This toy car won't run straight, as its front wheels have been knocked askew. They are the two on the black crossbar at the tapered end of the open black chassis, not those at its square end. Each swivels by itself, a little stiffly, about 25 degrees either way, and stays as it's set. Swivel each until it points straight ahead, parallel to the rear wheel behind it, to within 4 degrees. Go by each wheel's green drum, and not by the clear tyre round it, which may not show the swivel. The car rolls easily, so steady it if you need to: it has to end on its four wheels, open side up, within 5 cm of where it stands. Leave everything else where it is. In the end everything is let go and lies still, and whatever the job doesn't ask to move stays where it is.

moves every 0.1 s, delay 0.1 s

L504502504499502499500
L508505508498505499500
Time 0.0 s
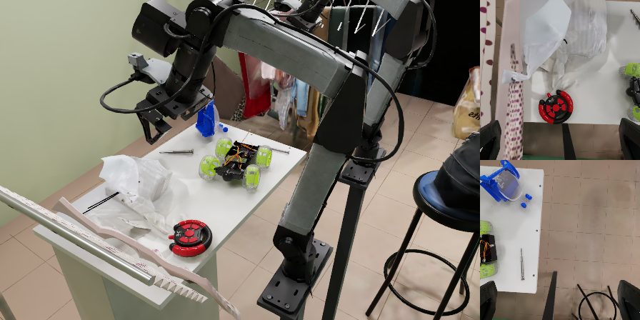C535 R536593529460588525551499586098 L465595413462589524553500585098

L516511516496509498495
L523516522494513497495
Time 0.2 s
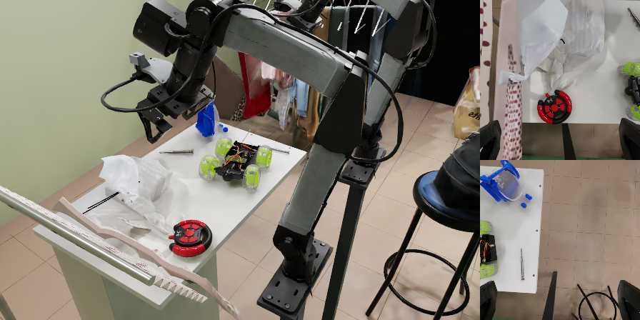C535 R536593529460588525551499586098 L466596415464590525556500583097

L527518525492515497492
L528516524492516498495
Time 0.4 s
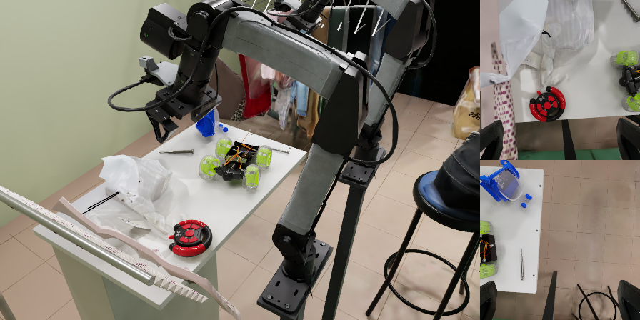C535 R536593529460588525551499586098 L470600420469592525563500578093

L522512517494511500500
L522513515494511500495
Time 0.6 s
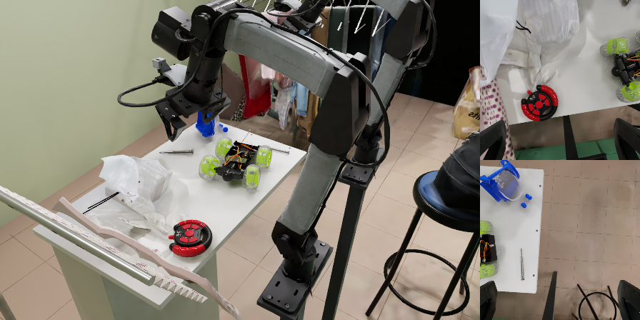C535 R536593529460588525551499586098 L475603425474593524571501571089

L523515517493512500495
L520512515494510500500
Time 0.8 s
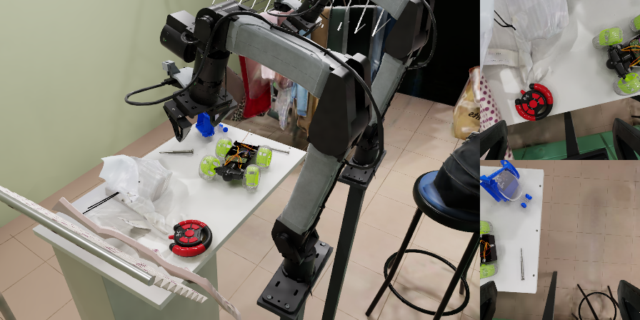C535 R536593529460588525551499586098 L478606428477595523576502565086

L520514517494510500495
L519517518493511499495
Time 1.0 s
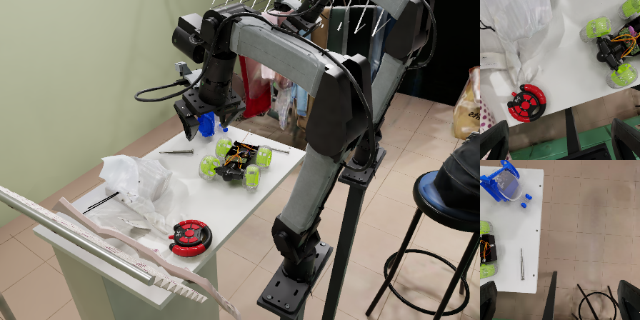C535 R536593529460588525551499586098 L482608432480596522581503558084

L517517516494510499500
L517521518493511498494
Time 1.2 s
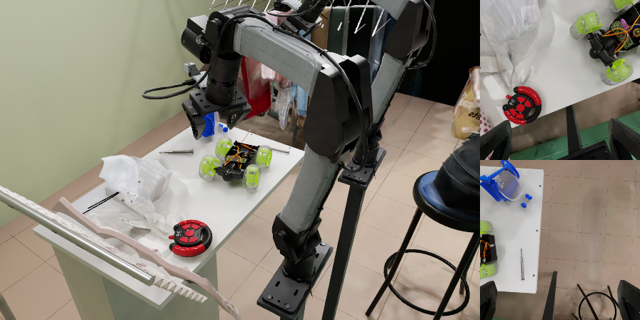C535 R536593529460588525551499586098 L486610435483596521585504552081

L517524519492511498495
L516522518493510498500
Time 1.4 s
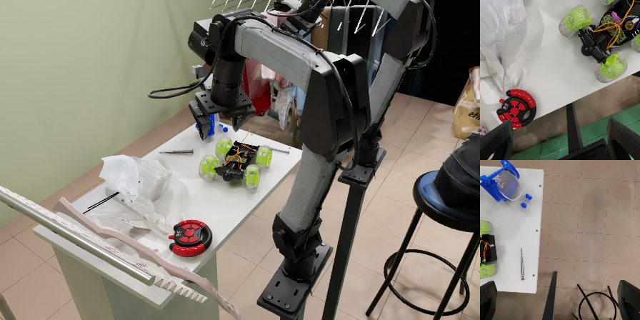C535 R536593529460588525551499586098 L489613438485597519589504546077

L516524518492511498495
L517525519492512498495
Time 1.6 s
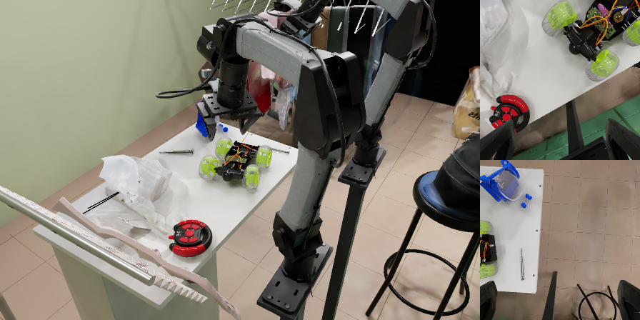C535 R536593529460588525551499586098 L492617442489598517592504539075

L515522516493511498500
L516526517492513498500
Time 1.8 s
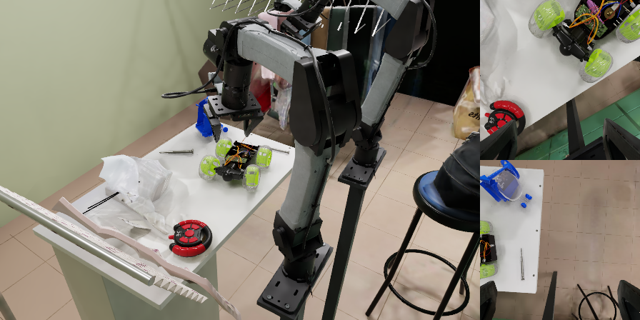C535 R536593529460588525551499586098 L496620445491599515594504533071

L517528517492514498500
L516525515493514498500
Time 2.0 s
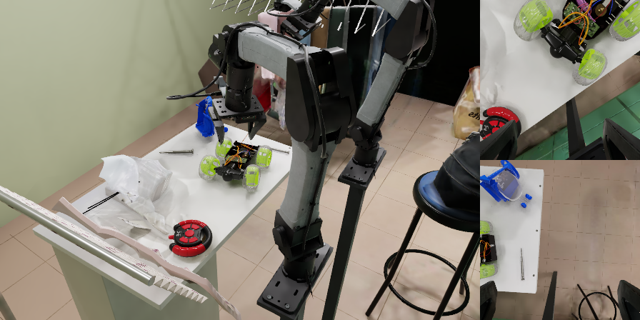C535 R536593529460588525551499586098 L498624448493599512596503527071

L515527513493513498500
L512524511493512498500
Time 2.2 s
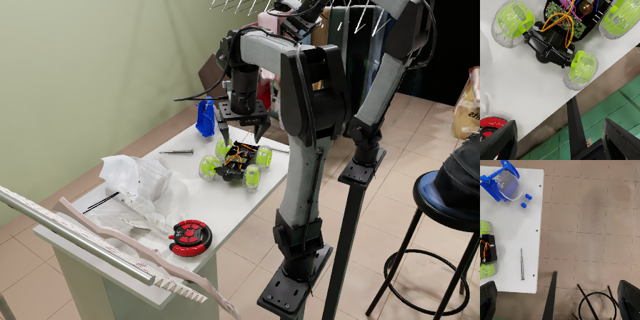C535 R536593529460588525551499586098 L501628451495599509598503520071

L513524510493512498500
L511522508494512498500
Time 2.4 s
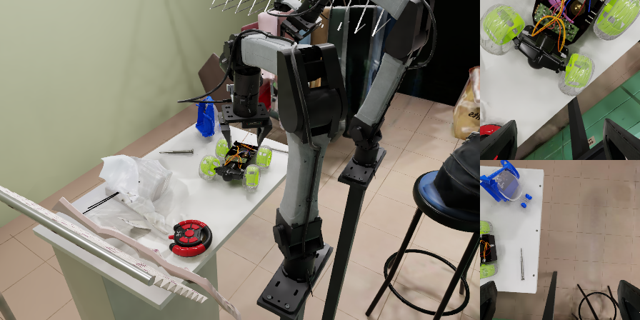C535 R536593529460588525551499586098 L503631453497600507599502515071

L508515503495508499500
L507512501496507499500
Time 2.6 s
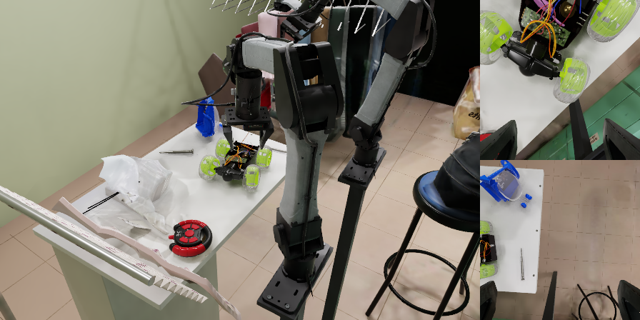C535 R536593529460588525551499586098 L504634455498600505599502510071

L506512500496507498500
L507514500495507498500
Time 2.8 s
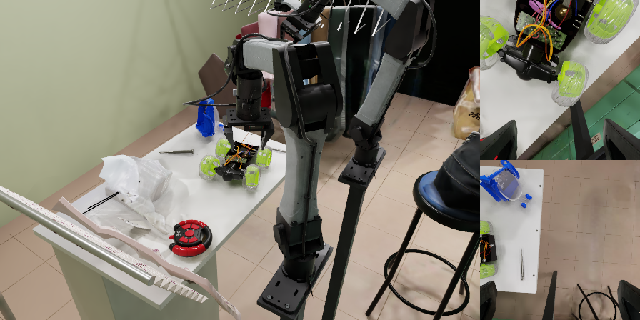C535 R536593529460588525551499586098 L504635456498600505600502507071

L507514499494506498500
L507513499495506498500
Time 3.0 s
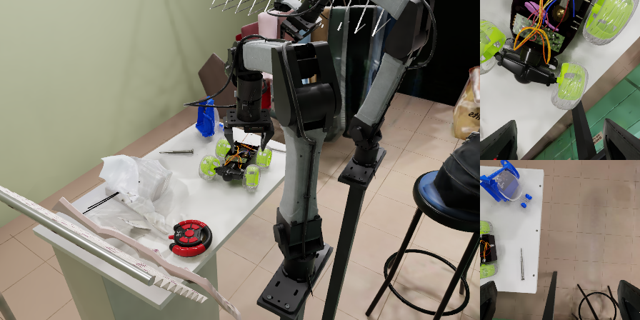C535 R536593529460588525551499586098 L505637457498600504600502505071

L506512498495506498500
L506511497495505498500
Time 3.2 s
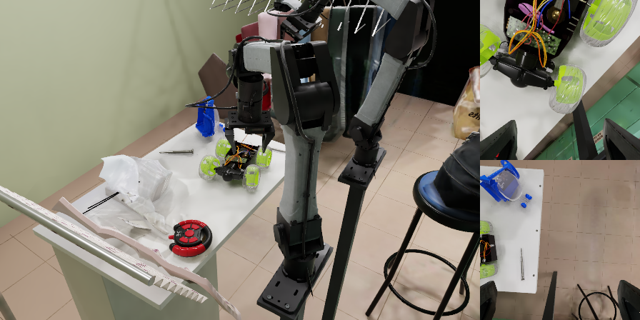C535 R536593529460588525551499586098 L505638457498600504600502503071

L506511497495505498500
L506509496495504498500
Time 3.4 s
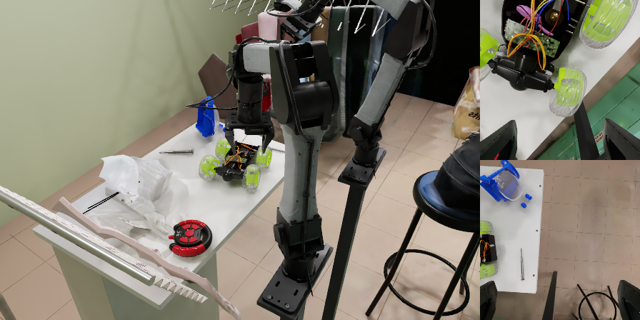C535 R536593529460588525551499586098 L505639458498600503600502502071

L505507495496504498500
L505506495496503498500
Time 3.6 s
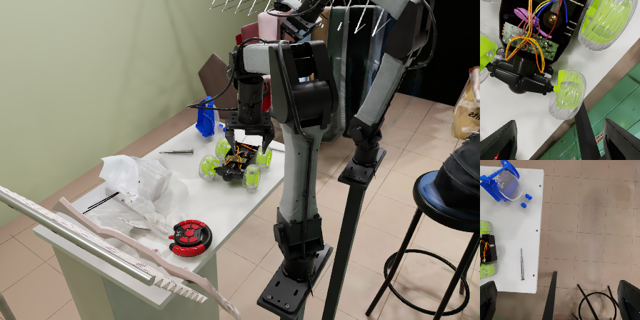C535 R536593529460588525551499586098 L505639458498600503600501501071

L505506495496503498500
L505506494496502498500
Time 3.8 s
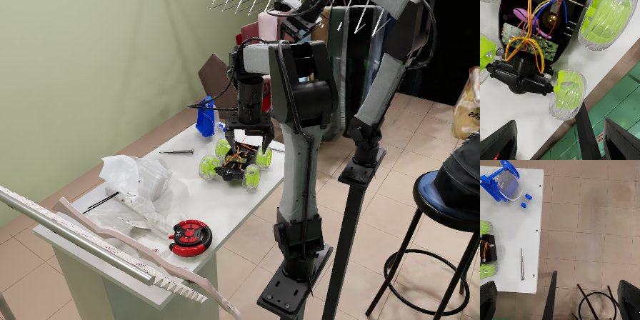C535 R536593529460588525551499586098 L505639459498600503600502500071

L505505494496502498500
L505505494496502498500
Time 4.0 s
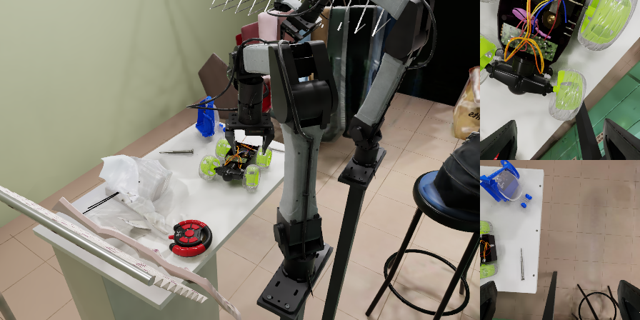C535 R536593529460588525551499586098 L506640458499600503600501500071

L504503495497501499500
L503501495
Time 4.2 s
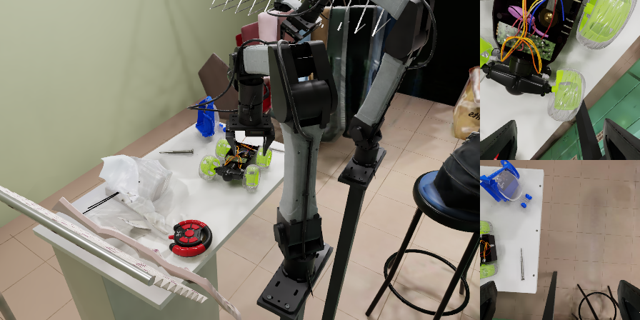C535 R536593529460588525551499586098 L506641458499600502600501499071

L502500496
L501500496
